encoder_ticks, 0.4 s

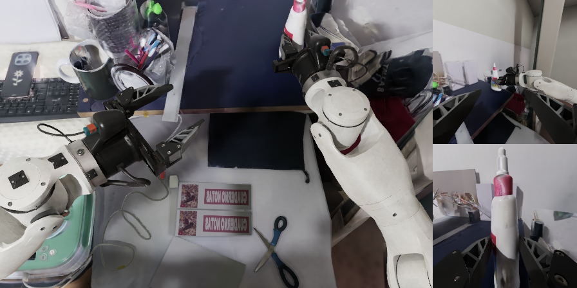R joints -23 -49 40 -87 72 30 -23, 693 -156 426, 96 26 -14, 26 -97 0, 40. L joints 29 -22 -58 -126 -99 34 5, 435 61 528, 63 -78 -6, -78 -63 0, 81. Camera 102 -8 1051, 46 1 -89, 3 -100 0
1792,1485,2506,1055,2869,2385,1786,40,2376,1794,1392,611,924,2440,2104,81

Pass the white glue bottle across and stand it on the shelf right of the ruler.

1786,1487,2503,1054,2866,2379,1788,0,2376,1794,1392,611,924,2440,2104,82
